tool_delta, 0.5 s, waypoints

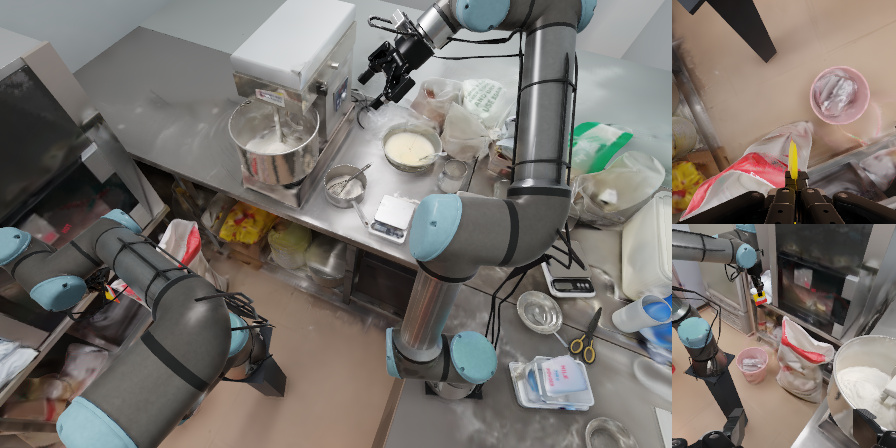R 77 534 684, -68 71 -19, -27 0 96, 87. L -624 906 347, 1 100 10, -76 7 -65, 3. Camera 1873, 1 85 52, 100 -1 0

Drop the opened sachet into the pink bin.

R500500500500500500501 L583566544490507464497
